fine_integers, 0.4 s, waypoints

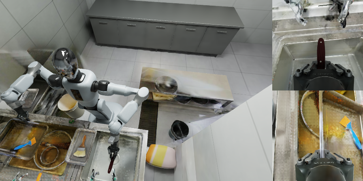R 333 -471 77, 49 27 -83, 86 -3 51, 13. L 519 384 88, 70 -1 -71, -7 -100 -5, 22. Camera 583 585 1266, -54 -8 -84, -14 99 0
33255,-47070,7653,19638,20570,8360,1284,51911,38429,8754,-28858,1369,-11797,2190

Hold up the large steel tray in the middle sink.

33050,-57788,8619,20055,19619,8473,0,53203,47515,-530,-28507,-158,-11467,0
